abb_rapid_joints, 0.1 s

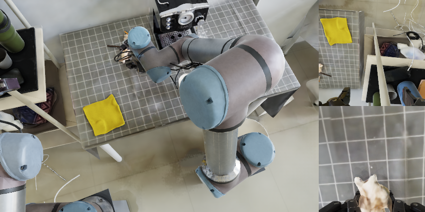R joints 102 -68 117 -148 -94 22, 530 -80 767, 20 -4 -98, 17 98 -1, 47. L joints 71 -126 112 -103 -81 -14, 377 357 1158, 48 0 -88, 3 100 1, 88. Camera -25 50 1743, 33 -13 -93, -36 -93 0
T_ROB_R: MoveAbsJ [101.6,-68.5,116.6,-148.4,-94.1,21.9], vmax, fine, tool0;
T_ROB_R: g_MoveTo 47.0;
T_ROB_L: MoveAbsJ [71.1,-126.0,111.8,-102.7,-81.4,-14.4], vmax, fine, tool0;
T_ROB_L: g_MoveTo 87.5;

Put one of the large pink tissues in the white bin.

T_ROB_R: MoveAbsJ [101.7,-74.5,114.8,-140.8,-94.1,22.0], vmax, fine, tool0;
T_ROB_R: g_MoveTo 6.3;
T_ROB_L: g_MoveTo 87.6;
